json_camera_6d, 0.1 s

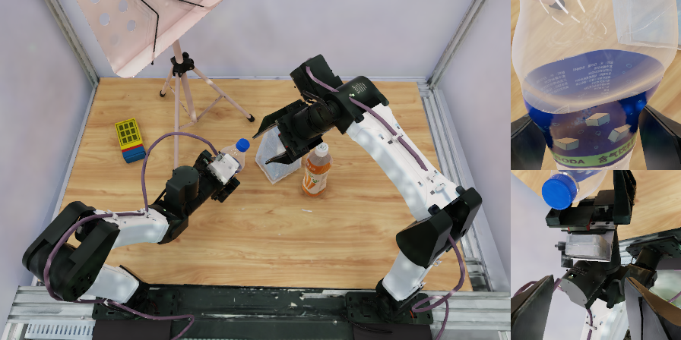R 26 -52 797, -48 23 85, 50 87 5, 52. L -83 -2 986, 55 -55 63, 72 70 -2, 66. Camera 960, -1 -50 -86
{"right": {"position": [0.026, -0.052, 0.797], "rotation": [0.723, -0.443, 0.531, 0.495, 0.867, 0.049], "gripper": 0.052}, "left": {"position": [-0.083, -0.002, 0.986], "rotation": [0.431, -0.464, -0.774, 0.718, 0.696, -0.018], "gripper": 0.066}}

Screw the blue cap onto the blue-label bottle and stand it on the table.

{"right": {"position": [0.032, -0.031, 0.794], "rotation": [0.682, -0.501, 0.533, 0.557, 0.828, 0.067], "gripper": 0.052}, "left": {"position": [-0.075, -0.067, 0.976], "rotation": [0.177, -0.421, -0.889, 0.812, 0.574, -0.111], "gripper": 0.025}}
